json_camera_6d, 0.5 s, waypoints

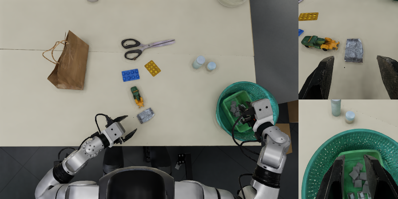R 329 20 713, -21 -60 77, 93 -36 -2, 22. L -72 91 765, 71 -43 56, 57 81 -11, 54. Camera 855, 6 -17 -98
{"right": {"position": [0.329, 0.020, 0.713], "rotation": [-0.286, -0.715, -0.638, 0.934, -0.356, -0.020], "gripper": 0.022}, "left": {"position": [-0.072, 0.091, 0.765], "rotation": [0.409, -0.396, -0.822, 0.572, 0.813, -0.107], "gripper": 0.054}}

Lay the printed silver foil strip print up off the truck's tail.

{"right": {"position": [0.329, 0.020, 0.713], "rotation": [-0.287, -0.715, -0.638, 0.934, -0.357, -0.020], "gripper": 0.022}, "left": {"position": [-0.071, 0.092, 0.764], "rotation": [0.405, -0.395, -0.824, 0.568, 0.815, -0.111], "gripper": 0.054}}
